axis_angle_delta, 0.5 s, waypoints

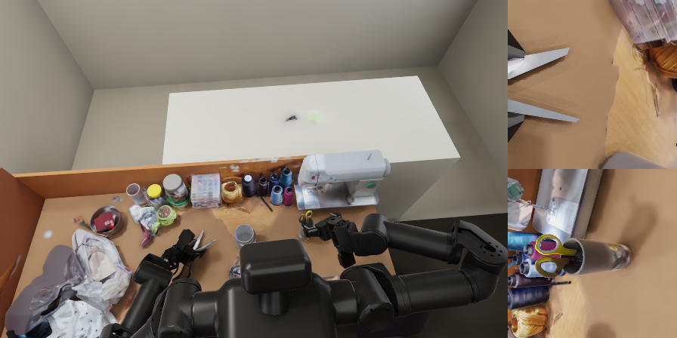R 315 -208 250, 57 20 -80, -36 93 -2, 106. L 334 279 19, 47 -47 -75, -71 -71 0, 52. Camera -94 38 1325, 53 -2 -85, -8 -100 -2

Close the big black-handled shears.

right position: 0.0 0.0 0.0; gripper: 10.7
left position: -0.3 0.3 0.6; rotation: -0.01 -0.98 -0.20 0.2; gripper: 0.8
